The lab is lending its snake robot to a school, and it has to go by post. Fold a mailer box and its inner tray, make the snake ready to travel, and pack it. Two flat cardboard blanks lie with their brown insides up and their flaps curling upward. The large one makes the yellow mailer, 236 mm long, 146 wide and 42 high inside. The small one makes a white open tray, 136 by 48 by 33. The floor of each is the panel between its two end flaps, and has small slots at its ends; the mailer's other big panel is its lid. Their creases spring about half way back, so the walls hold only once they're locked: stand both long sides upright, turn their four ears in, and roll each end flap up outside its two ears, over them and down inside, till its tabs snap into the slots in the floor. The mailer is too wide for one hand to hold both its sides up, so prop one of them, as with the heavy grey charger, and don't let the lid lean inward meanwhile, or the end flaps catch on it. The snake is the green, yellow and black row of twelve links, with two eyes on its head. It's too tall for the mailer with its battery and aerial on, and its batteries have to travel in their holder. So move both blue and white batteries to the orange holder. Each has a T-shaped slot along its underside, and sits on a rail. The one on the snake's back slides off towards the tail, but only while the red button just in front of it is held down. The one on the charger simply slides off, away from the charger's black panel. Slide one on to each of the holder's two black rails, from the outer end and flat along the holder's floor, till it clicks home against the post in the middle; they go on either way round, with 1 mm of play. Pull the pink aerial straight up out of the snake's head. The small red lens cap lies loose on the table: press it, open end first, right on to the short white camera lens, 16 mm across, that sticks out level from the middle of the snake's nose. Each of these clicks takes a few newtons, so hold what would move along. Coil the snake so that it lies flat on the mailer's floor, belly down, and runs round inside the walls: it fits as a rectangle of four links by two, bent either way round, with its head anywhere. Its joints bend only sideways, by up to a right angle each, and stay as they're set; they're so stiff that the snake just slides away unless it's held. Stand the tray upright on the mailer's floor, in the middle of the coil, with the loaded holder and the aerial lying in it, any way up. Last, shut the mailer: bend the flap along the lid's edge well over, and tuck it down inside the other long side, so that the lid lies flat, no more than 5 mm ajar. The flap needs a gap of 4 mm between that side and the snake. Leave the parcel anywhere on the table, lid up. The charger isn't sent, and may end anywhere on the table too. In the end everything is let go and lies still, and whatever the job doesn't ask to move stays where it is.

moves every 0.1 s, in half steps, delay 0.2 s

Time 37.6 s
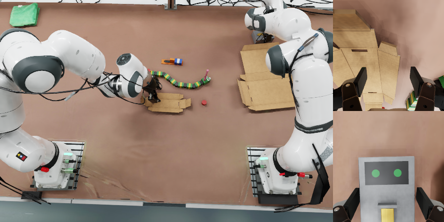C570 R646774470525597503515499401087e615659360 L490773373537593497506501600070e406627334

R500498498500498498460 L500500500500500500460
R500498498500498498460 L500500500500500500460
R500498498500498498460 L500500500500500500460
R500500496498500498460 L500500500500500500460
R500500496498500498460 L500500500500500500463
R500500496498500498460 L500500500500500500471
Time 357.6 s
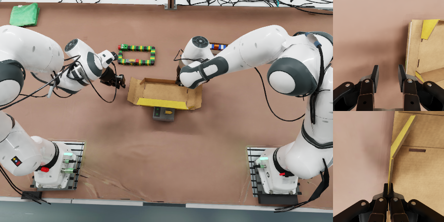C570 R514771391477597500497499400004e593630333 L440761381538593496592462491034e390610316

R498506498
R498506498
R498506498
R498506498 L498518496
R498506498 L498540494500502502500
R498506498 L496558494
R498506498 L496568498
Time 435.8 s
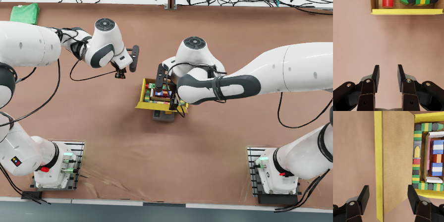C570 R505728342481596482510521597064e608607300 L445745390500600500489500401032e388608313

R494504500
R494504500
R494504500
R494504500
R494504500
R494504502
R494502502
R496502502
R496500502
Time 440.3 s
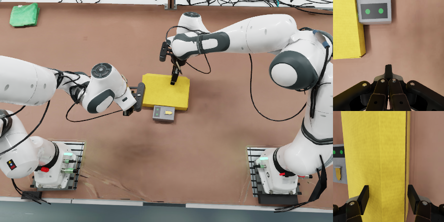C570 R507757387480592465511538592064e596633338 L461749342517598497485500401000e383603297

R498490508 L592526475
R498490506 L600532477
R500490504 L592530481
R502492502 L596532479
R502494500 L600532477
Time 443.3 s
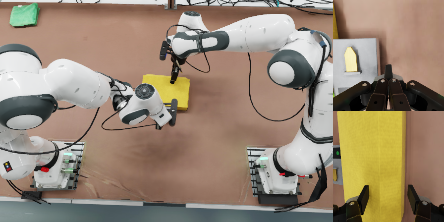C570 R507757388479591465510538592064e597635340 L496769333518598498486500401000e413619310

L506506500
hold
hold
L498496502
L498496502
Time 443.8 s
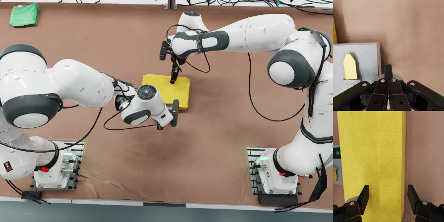C570 R507757388479591465510538592064e597635340 L497771334518598498486500401000e414620311

L496496502
L496496502
L496496502
L496496502
L496496502
L496496502
R500492502514500498485 L496496502
R500482504528500496485 L496496502
R498484494526500496486 L496496502
R496490480518500498500 L496496502
R496498472508502500500 L496496502
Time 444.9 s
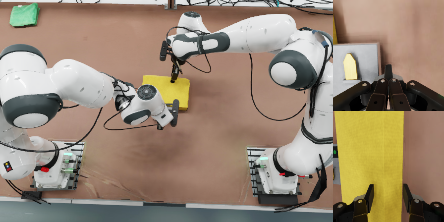C570 R507756389480593470510532594049e597633339 L497771334518598498486500401000e414620311

R498508472502502500500 L496496502
R496516462494502500500 L496496502
R492518454490502500500 L496496502
R490520446486502500500 L496496502
R488520438482502502500 L498496502
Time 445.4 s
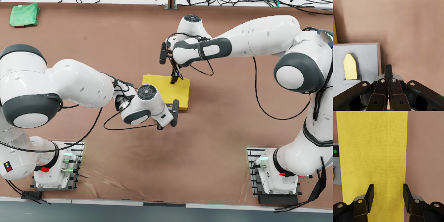C570 R508755387480595475510527596050e597629335 L497771334518598498486500401000e414620311

R484522432478502502500
R484522430476502502500
R484520436478502502500
R482518444480502502500
R484516450482500504500
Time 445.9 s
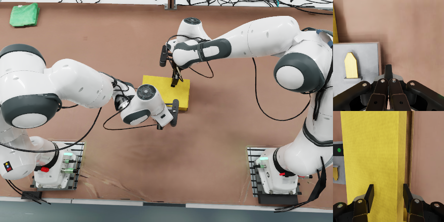C570 R508756383480594472510530595050e597629335 L497770334518598498486500401000e414620311

R484516458484500504500
R484516466484500504500
R486516472484500502500
R486516478484500502500
R486514484484500502500
R484514484486500504500
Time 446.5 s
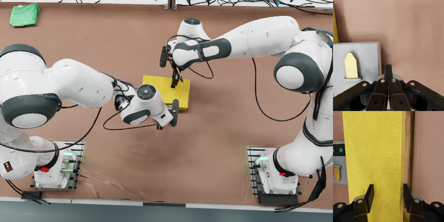C570 R508756382480594471511532594050e597629335 L497770334518598498486500401000e414620311

R482514484486500504500
R482512484488500504500
R480512484488500504500
R480512484488500504500
R480512484488500504500
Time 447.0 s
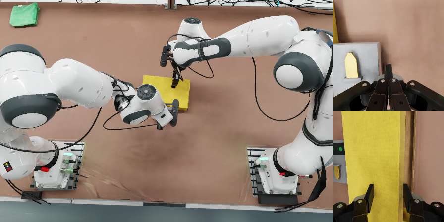C570 R509757382481593470511533594050e597630336 L497770334518598498486500401000e414620311

R480510484488500504500
R480508484492498504500
R480504486496498504500
R482500486498498504500
R484496490
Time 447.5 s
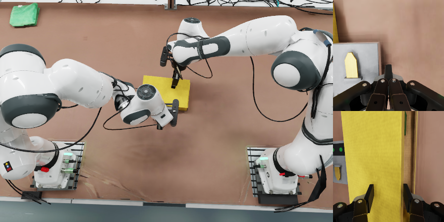C570 R508759381480592466512537592050e597632337 L497770334518598498486500401000e414620311

R490494498
R494496504
R494496504
R494496504
R494496504
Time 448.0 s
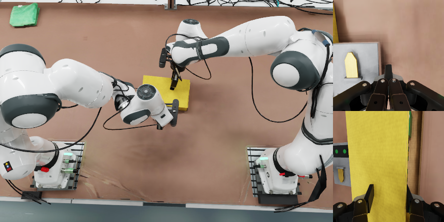C570 R507759380480591464511538592050e597632338 L497770334518598498486500401000e414620311

R496498504
hold
hold
hold
hold
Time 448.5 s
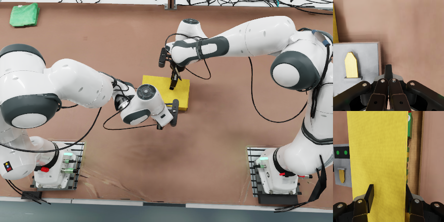C570 R506758380479591465510538592050e597632338 L497770334518598498486500401000e414620311

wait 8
R502510506
R502518510
R504524512502500500500
R504532516506500500500
R504536520516500498500
R506538524526500496500
R512530518524498494500
R516522512518498494500
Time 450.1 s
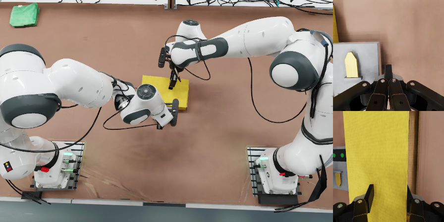C570 R504760382477592469511534593050e596632337 L497770334518598498487500401000e414620311

R520524522516498494500
R522526534516500492500
R522526534516500492500
R524526542518500492500
R524528548518500492500
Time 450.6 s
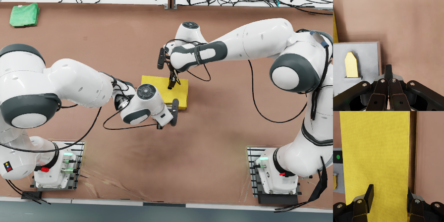C570 R504760382478594473510530595050e595631336 L497770334518598498487500401000e414620311

R526528552518502492500
R528530558520502492500
R530532562520502492500
R530534566522502492500
R532536568520502492500
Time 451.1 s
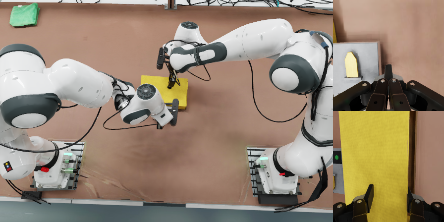C570 R503759383478594475509527596051e595631335 L497770334518598498487500401000e414620311

R532536564520502492500
R532536562518504492500
R532538560518504492500
R534538560516504492500
R534538558516504492500
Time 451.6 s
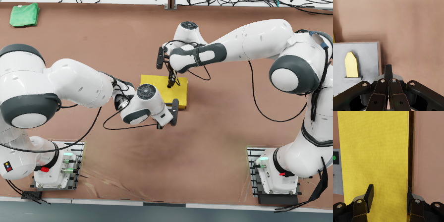C570 R503759384478595477509525596051e594631334 L497770334518598498486500401000e414620311

R534538558516504492500
R534538558516504492500
R534538558516504492500
R534538558516504492500
R534538558516504492500
R534538558516504492500
R534538558516504492500
R534538558516504492500
R500500500500500500500
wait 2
R504502502
R508504502
R508504504
R522496508494502496500
R534486512490504494500
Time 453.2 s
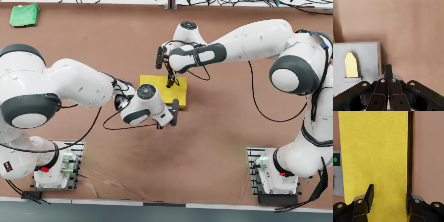C570 R502758384478595478508525597050e594631334 L497770334518598498486500401000e414620311

R540482518488504494500
R542478522488504492500
R534478524492502494500
R522480520498500494500
R516484518
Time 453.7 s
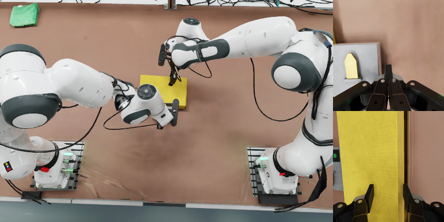C570 R506757387478594474511528595050e596631336 L497770334518598498486500401000e414620311

R514486518504498494500
R514486520504498494500
R514486518504498494500
R514488516
R514488512
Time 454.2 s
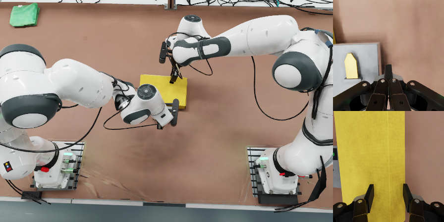C570 R506756389478594476510527596050e597631336 L497770334518598498486500401000e414620311

R514488512
R514488512
R514488512
R514490510
R512492506
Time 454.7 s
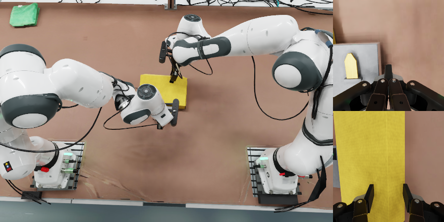C570 R506755389479595476510526596050e597631336 L497770334518598498486500401000e414620311

R508494502
R504496498
R502498496
R500500494
R500502496
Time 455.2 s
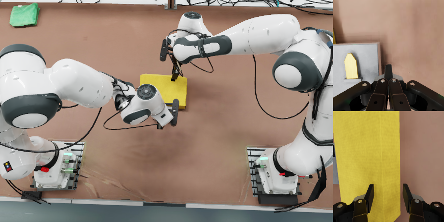C570 R508754391481595476511526596050e597630336 L497770334518598498486500401000e414620311

R500502496
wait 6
R486502500500498502500
R470502502500496502500
R468506494
R470508488
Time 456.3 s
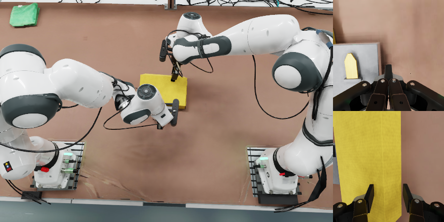C570 R508754390481595476510526596050e597630335 L497770334518598498486500401000e414620311

R476512482496498502500
R480516476494500502500
R480518468490500502500
R480520458488500504500
R480524446484500504500
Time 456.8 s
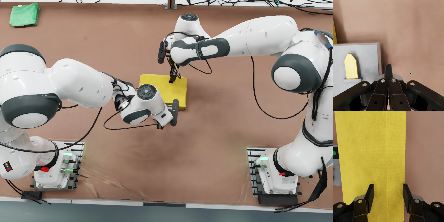C570 R506754388482595476509526596050e596630335 L497770334518598498486500401000e414620311

R478526438480500504500
R476524432476500506500
R476524430474500506500
R476520436478500506500
R478514446480500506500
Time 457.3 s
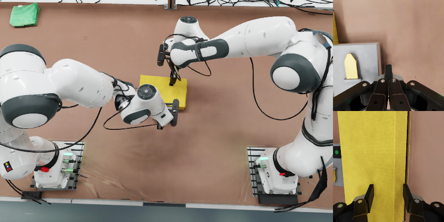C570 R506757384482594472509530595050e595631335 L497770334518598498486500401000e414620311

R478510452482500506500
R480506464484500506500
R480506470484500506500
R480506476484500506500
R480506482484500506500
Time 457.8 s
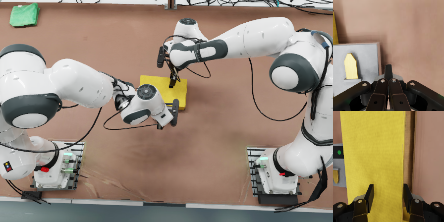C570 R506758382482594471509531595050e595632336 L497770334518598498486500401000e414620311

R482506488484500506500
R482506492484500506500
R482506492486500508500
R480506492488500508500
R480504492488500508500
R480504490488500508500
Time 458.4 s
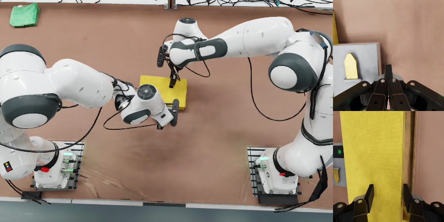C570 R506758383483593469510533594050e595633337 L497770334518598498486500401000e414620311

R480504490488500508500
R480504490488500508500
R480504490490500508500
R480502490494498508500
R480500490496498506500
R484498490
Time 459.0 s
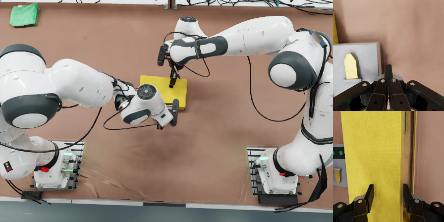C570 R505759383480592465510537592050e596634339 L497770334518598498486500401000e414620311

R490498494
R494498498
hold
hold
hold
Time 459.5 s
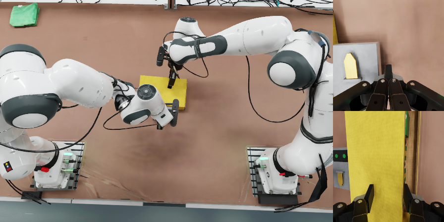C570 R503759382479591464508539592050e596635339 L497770334518598498486500401000e414620311

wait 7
R504510502
R504518506
R504526508504500498500
R504532512506500498500
R506538518518500498500
R506542522528500496500
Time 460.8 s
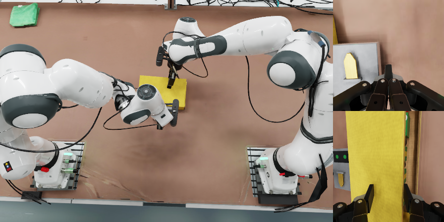C570 R503758382479591464508538592050e595635339 L497770334518598498486500401000e414620311

R508536520528500496500
R516526518520500494500
R520516526518500494500
R522518536520500494500
R522518536518500494500
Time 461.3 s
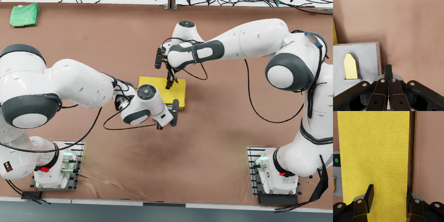C570 R501761382478593470508532594050e594635338 L497770334518598498486500401000e414620311

R524518544520502494500
R526518552522502492500
R528518558524502492500
R528520562524502492500
R530522568524504494500
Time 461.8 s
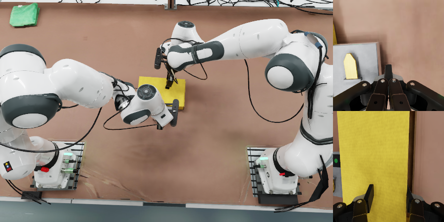C570 R500761383479594472507530595050e593634337 L497770334518598498486500401000e414620311

R530524572526504494500
R532526574526504494500
R532526572524504494500
R534526570524504494500
R534526570522504494500
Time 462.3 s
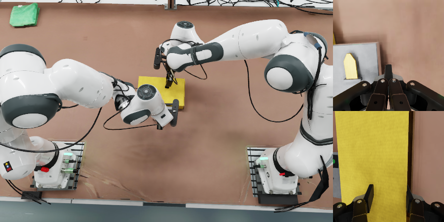C570 R500761384479594474506528596051e593634337 L497770334518598498486500401000e414620311

R534526568522504494500
R534526568522504494500
R534526568522504494500
R534526568522504494500
R534526568522504494500
R534526568522504494500
R534526568522504494500
R534526568522504494500
R534526568522504494500
R534526568522504494500
R500500500500500500500
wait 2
R506504506
R508504506
R508504506
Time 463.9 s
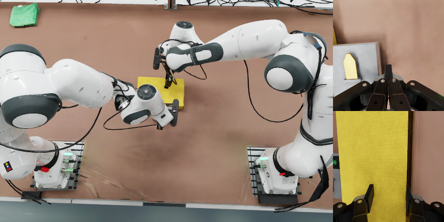C570 R499760383479594474506528596050e593634337 L497770334518598498486500401000e414620311

R518492514498502498500
R528480522496504496500
R536470530496504494500
R542462538496504494500
R536466540500504494500
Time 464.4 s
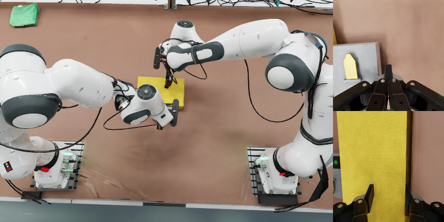C570 R500759384478594473506529595050e594634337 L497770334518598498486500401000e414620311

R530472538504502494500
R524476534506502494500
R522478534510500494500
R524480536510500494500
R524480534510502494500
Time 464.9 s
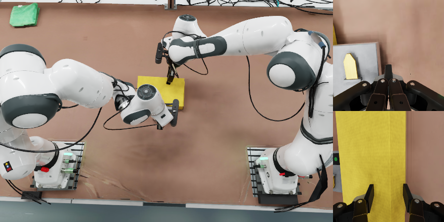C570 R502757387479593472508531595050e595634338 L497770334518598498486500401000e414620311

R524482532510502494500
R526482530508502494500
R526484530508502494500
R526484528508502494500
R526484528508502494500
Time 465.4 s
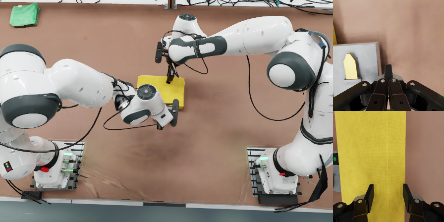C570 R502756388479594472507530595050e595634338 L497770334518598498486500401000e414620311

R522484524506502494500
R516488514504502496500
R508494502
R504500496
R502504492
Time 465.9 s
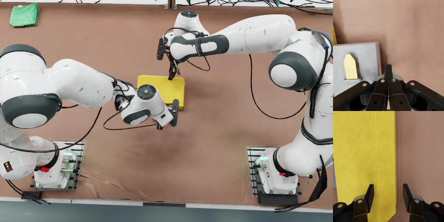C570 R505754393480595476509526596050e596633338 L497770334518598498486500401000e414620311

R500506492
R500506492
R500504494
R500504498
hold
